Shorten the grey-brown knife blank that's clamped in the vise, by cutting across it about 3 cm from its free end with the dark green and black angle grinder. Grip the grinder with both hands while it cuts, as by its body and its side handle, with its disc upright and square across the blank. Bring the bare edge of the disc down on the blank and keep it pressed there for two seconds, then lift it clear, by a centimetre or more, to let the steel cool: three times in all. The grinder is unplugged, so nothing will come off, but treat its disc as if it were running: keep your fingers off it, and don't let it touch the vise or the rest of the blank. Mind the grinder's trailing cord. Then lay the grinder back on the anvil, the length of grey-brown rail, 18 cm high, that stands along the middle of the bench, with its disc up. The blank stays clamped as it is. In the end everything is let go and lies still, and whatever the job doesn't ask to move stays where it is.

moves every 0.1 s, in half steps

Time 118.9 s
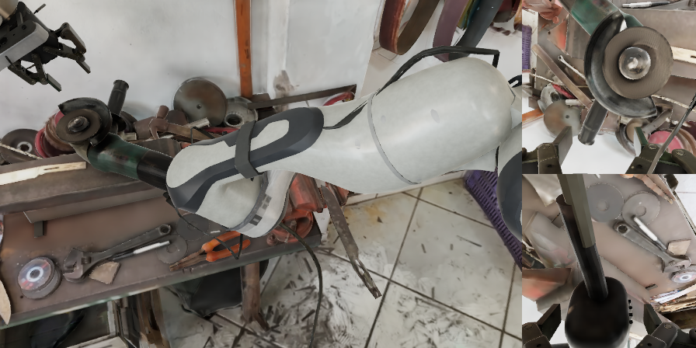C554 R456680379437572529458499409088e571574312 L402650423534593511414535463069e398593297

hold
hold
hold
R500498500500500500460
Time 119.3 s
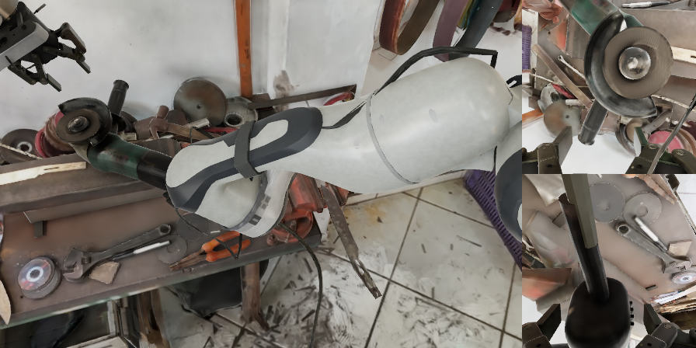C554 R456680380437572529458500409087e571575313 L402650423534593511414535463069e398593297

R500498500499500502460
R501500498499500502460e506502507
R501500498499500502460
R501502498499500502460
